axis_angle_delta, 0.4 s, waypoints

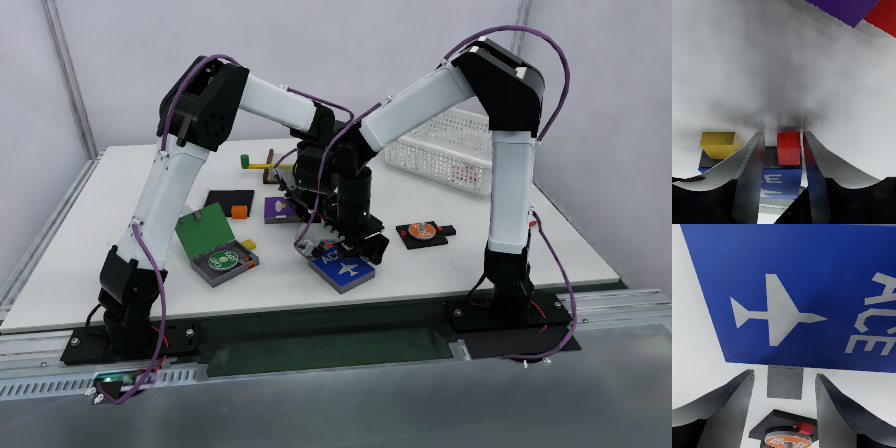R 162 -91 27, 1 0 -100, 86 51 1, 45. L 243 -18 15, -5 -1 -100, 51 -86 -2, 31. Camera -575 52 607, 82 -9 -56, -11 -99 0

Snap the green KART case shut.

right position: -0.3 -0.4 2.8; rotation: -0.80 0.59 -0.13 0.3; gripper: 4.6
left position: -1.1 -0.4 2.6; rotation: -0.76 0.43 -0.49 2.6; gripper: 3.2
